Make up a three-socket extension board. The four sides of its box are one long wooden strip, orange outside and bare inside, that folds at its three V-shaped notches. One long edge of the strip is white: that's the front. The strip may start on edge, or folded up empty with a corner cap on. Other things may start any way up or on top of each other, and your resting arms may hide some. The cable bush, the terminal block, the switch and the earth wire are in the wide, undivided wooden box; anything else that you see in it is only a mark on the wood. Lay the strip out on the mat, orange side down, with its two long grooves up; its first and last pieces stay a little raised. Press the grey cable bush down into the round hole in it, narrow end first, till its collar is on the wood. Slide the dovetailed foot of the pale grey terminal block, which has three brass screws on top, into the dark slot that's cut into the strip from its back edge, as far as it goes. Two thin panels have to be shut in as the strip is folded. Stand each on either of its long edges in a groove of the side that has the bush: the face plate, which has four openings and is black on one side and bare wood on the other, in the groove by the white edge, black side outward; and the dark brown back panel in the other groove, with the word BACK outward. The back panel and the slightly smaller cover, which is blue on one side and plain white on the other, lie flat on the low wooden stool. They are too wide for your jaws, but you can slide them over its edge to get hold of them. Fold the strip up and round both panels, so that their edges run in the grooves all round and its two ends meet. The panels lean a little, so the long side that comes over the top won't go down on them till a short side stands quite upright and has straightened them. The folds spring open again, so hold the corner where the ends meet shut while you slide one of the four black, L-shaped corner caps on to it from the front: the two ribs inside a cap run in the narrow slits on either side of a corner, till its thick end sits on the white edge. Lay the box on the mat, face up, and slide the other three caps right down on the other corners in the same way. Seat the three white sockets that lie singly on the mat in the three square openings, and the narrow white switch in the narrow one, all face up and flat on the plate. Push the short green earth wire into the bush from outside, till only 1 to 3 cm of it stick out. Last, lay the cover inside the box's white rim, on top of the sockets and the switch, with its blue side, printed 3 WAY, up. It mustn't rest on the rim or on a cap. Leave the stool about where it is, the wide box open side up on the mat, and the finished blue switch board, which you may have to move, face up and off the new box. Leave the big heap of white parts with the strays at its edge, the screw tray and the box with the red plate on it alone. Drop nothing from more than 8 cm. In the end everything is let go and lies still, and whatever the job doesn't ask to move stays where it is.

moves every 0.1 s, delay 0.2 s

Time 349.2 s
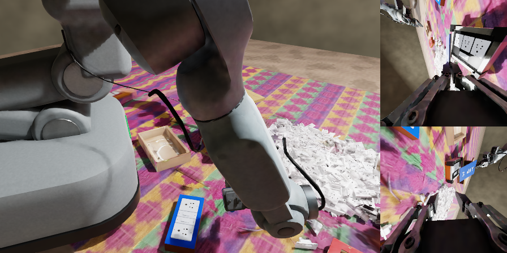C531 R545625391511551585486416552044e494508314 L533622498540547421484588544004e444518565

L507501491501510502498
L504505498501505501498
L500509502e517498493
L499509500500502501498e518497493
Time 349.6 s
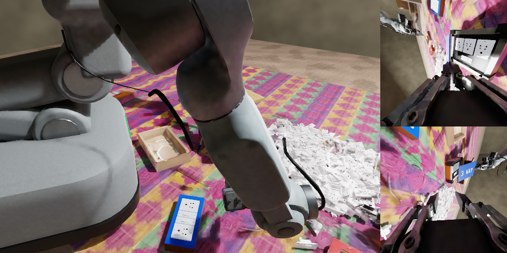C531 R545625391511551585486416552044e494508314 L534624494526550417488587548004e454518561

L499509500501504501498
L501508500501503501498
L501508500
L499505499
